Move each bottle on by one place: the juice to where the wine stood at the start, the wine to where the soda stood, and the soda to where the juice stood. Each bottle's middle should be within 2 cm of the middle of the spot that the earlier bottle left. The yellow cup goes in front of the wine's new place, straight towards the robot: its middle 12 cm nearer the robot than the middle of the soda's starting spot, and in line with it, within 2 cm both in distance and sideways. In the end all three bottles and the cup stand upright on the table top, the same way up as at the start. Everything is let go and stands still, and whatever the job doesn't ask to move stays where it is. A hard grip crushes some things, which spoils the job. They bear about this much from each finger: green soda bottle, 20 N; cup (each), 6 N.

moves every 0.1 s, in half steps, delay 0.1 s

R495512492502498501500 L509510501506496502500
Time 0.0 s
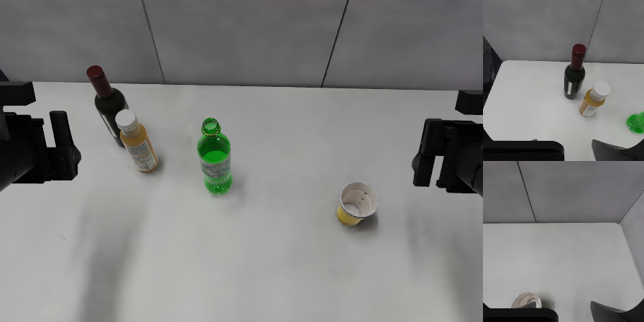C562 R579642322503566575600501495073 L425641327502564577600498499075

R491522485503494502500 L521520501511492502500
R482558462506486502500 L545556493519484503500
R471596441503480502500 L559594486524472504500
R459632424502470501500 L572626480530460505500
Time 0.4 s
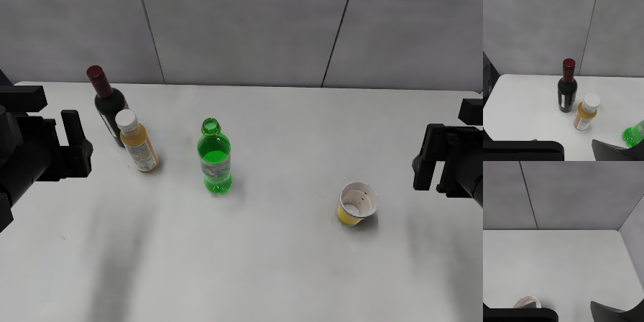C562 R578642320502559581600501497073 L432640330502550587600498499075

R452646416506464502500 L572638477535448508500
R444658421508460503500 L555642481537440512500
R437664428508458503500 L536644488537434517500
R432668451507460504500 L502632497524436522500
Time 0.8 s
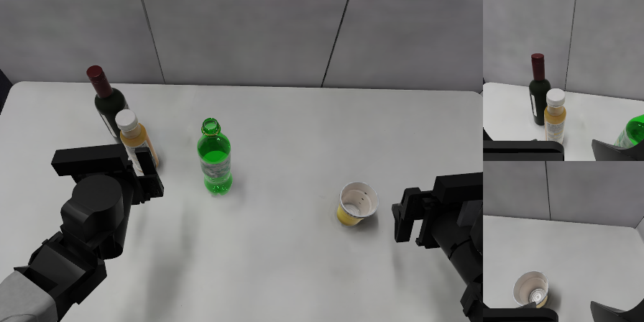C562 R573661310491549587599501510073 L455654331492521597599491510075

R431672467504464505500 L477618495513444528500
R440652485500472504500 L454576513505458525500
R450638492493480503500 L440554526496472524500
R464608496491486503500 L448538529490484520500
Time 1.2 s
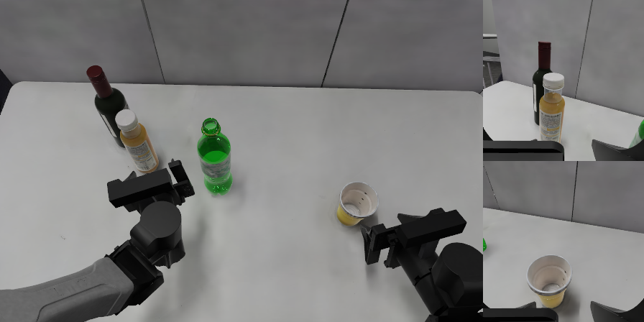C562 R564680311476534591597499526073 L458667335470507595595492530075

R473584497491492503500 L457524534491490513500
R484558487489494502500 L479514525494496510500
R487548475484496502500 L493514515495502508500
R491538473486498503500 L500516504495502508500
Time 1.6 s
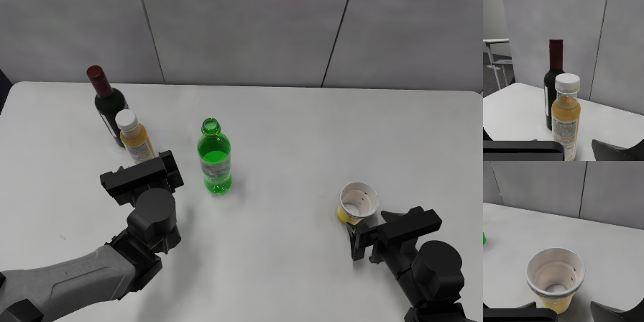C562 R561688315473532591596499529073 L451669340463507593593497537075

R493536474486498503500 L499516502494502506500
R493536474487498501500 L499518502494502506500
R493534474487498501500 L499516502494502506500
R495530478489498502500 L497514501494502506500
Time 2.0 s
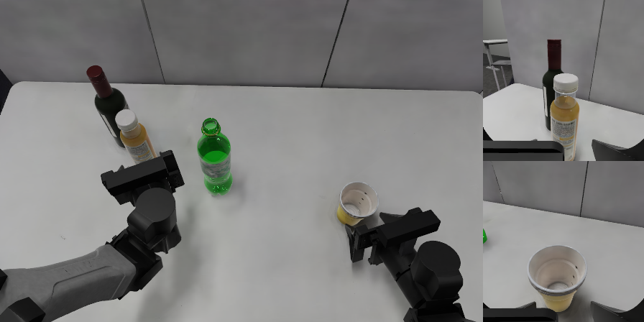C562 R560688314472533590595499530073 L452669340463507593593497537075

R500518486493500503500 L497510501
R500510493 L497506501
R499504497 L498506499
hold
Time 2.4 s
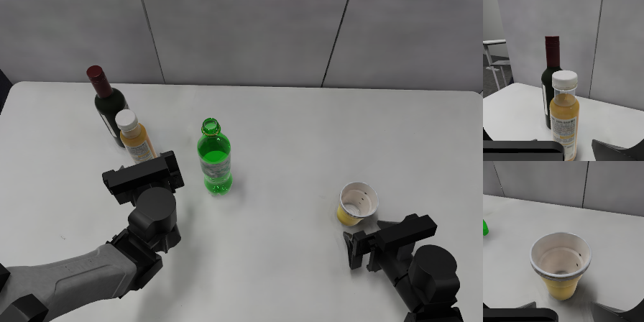C562 R560692311472538588595502530073 L451671340464508593593500536075

hold
hold
hold
hold
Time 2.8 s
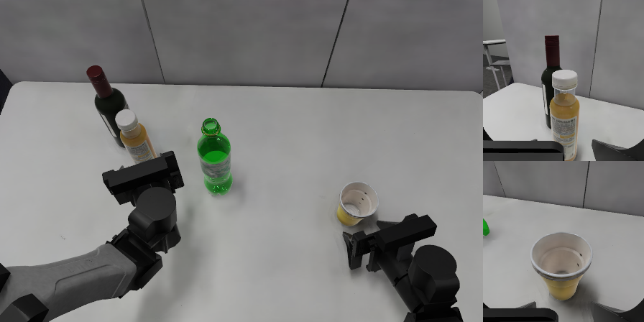C562 R560692311471537588595502531073 L451671340464508593593500536075

hold
R496504514504500500500 L495502516
R490506527511500502500 L489502528
R488518537509500504500 L480500556
R483526541509500504500 L478494574
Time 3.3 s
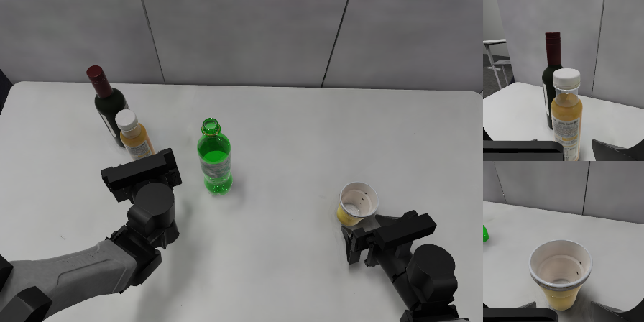C562 R559692315470531590595501531073 L449672343463509592593502537075

R485524538507502504500 L482492576
R487514539508502503500 L487492568504504498500
R492498535508504503500 L495492552504506498500
R496490528506504502500 L498492539504506498500
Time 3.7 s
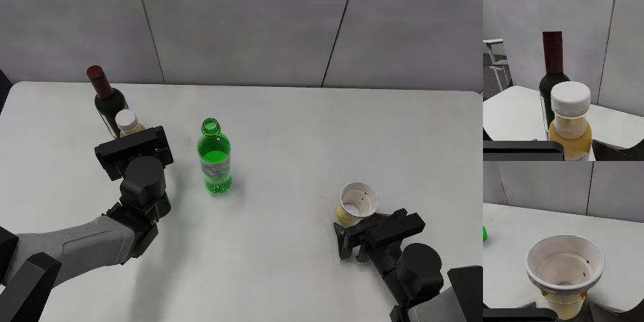C562 R556697318468528591595502533073 L444673354462510592592502538075

R500488522504504500500 L504490524504504498467
R500486522507504500500 L505490515504504498467
R500486522507504500500 L506490509503502499481
R500486522506504499500 L504492505503500499492
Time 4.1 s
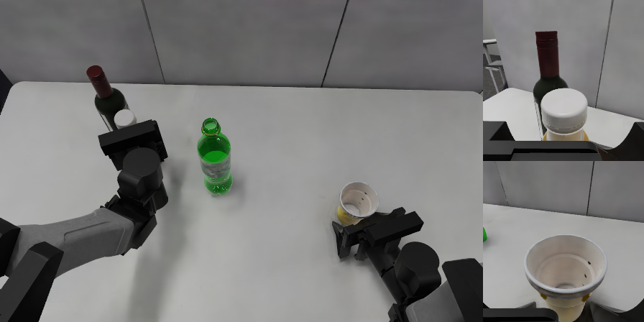C562 R556697319468527591595503532073 L444673358464510593593501536050

R501490517 L504492505504500498492
R501492510 L504492505504500498492
R501492506 L504492505
R501494503 L502492504
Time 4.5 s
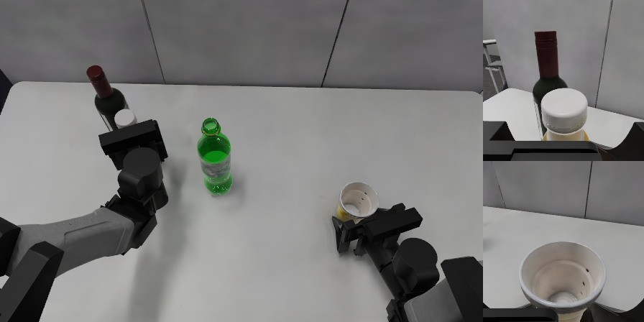C562 R556696321470526592595502531073 L444673358464510593593502536050

R499494502 L502484504
R499494502 L502474504
R499496502 L502452504
L502432501
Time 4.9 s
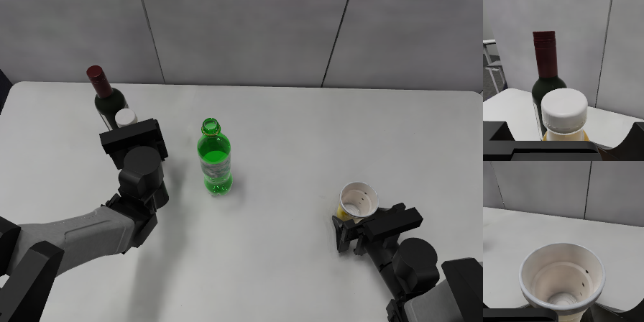C562 R556696321470526592595502531073 L444673358464511593593503536050

L500424500508500495490
L500416500512500493490
L501418503517500492490
L501424503517498492490
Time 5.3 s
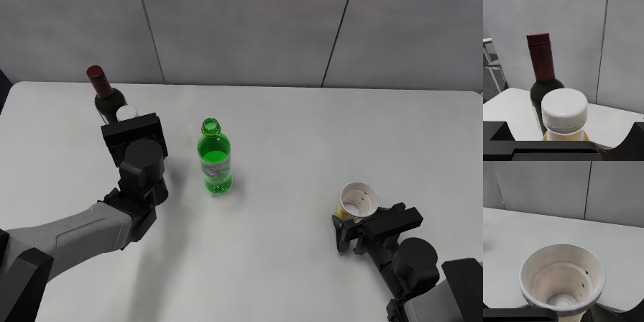C562 R556696321470525592595502531073 L445671358464514592593507535049

L499436502514498493490
L499440502514498493490
L499440502514498493490
L499440502514498493490
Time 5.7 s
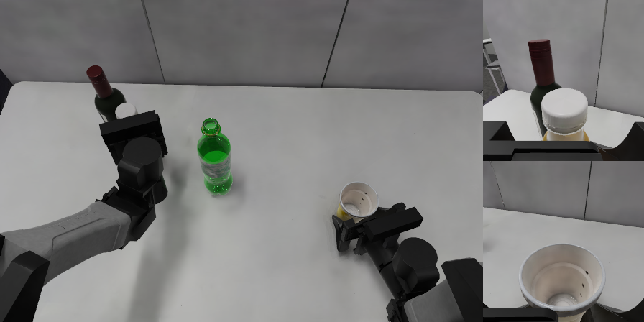C562 R556696321470525592595502531073 L445669358465514593594506535049

L499446502513498494490
L499464502510498495490
L498488499
L497502498
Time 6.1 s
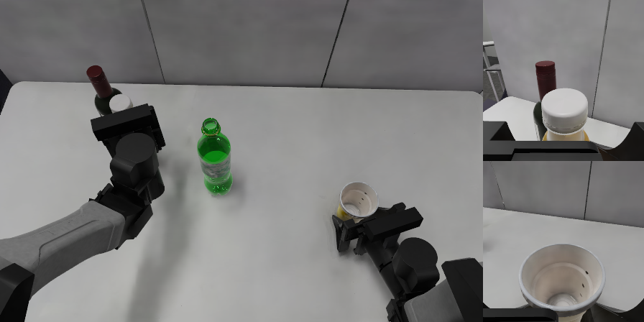C562 R556696321470525592595502531073 L445662359465509593594501535049

L497504498
L497504498
L498504499
L498506499
L498506499
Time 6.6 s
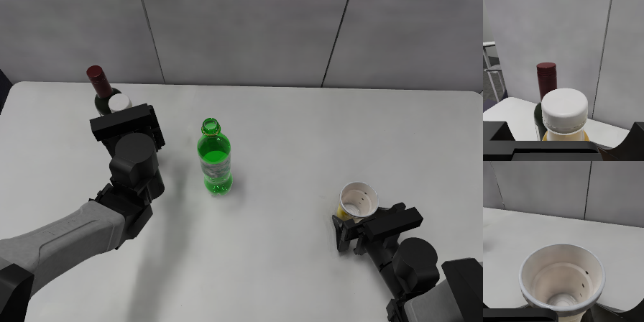C562 R556696321470525592595502531073 L445661359464508593593500536049

L498506499
L500508500
L500508500
L498508499
L498508499
L499508497
L499508497
L499508497
L498506499
L499508497
R500500500500500500477 L511508498497508501490
R500500500500500500477 L521508497497514501490
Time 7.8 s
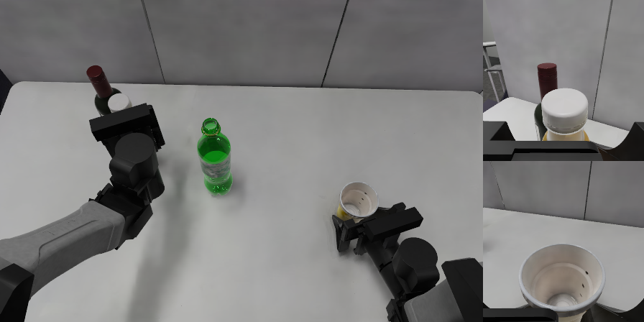C562 R556695321470525592595502531067 L445661359464508593593500536049

R500500500500500500491 L542508501497532501490
L562508507499548502490
R500492500 L578504526499568502490
R500482500 L586502544499582502490
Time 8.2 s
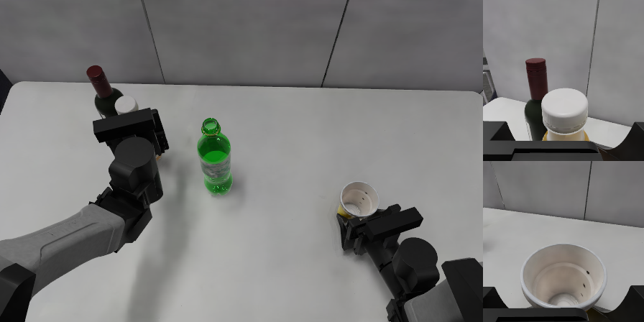C562 R556696321470525592595502531052 L449663359476509597597499524049

R500460500 L585502557498588503490
R499440502 L591504566500588504490
R499432509509500501500 L590502563501578503490
R498438511511500502500 L586496551503568502490
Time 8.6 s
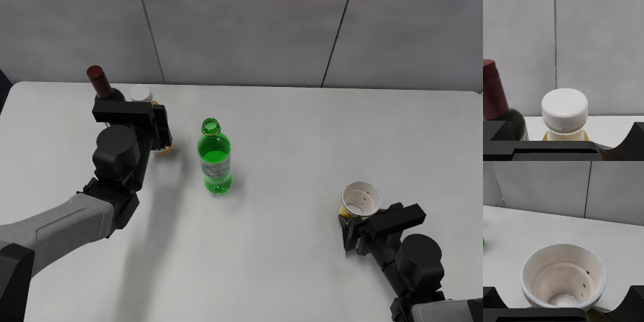C562 R556693320470529591595503531052 L455665366506511599600499494049

R498466506 L566508531504550500490
R499484502 L549526517504534500490
R499492502 L533534512503522502490
R499494502 L522534507502514504490
